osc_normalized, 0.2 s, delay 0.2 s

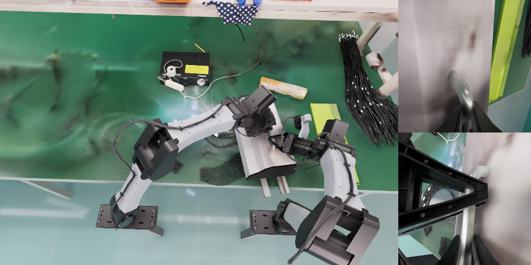R 255 -233 157, 51 68 -52, 18 -68 -71, 12. L 300 -223 155, 19 -64 -75, 15 -73 66, 9. Camera -100 9 865, 47 2 -89, 4 -100 0

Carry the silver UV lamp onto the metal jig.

[-0.004, -0.001, -0.006, -0.009, 0.007, 0.000, 1.00, 0.000, -0.001, -0.003, 0.003, 0.005, 0.005, 1.00]
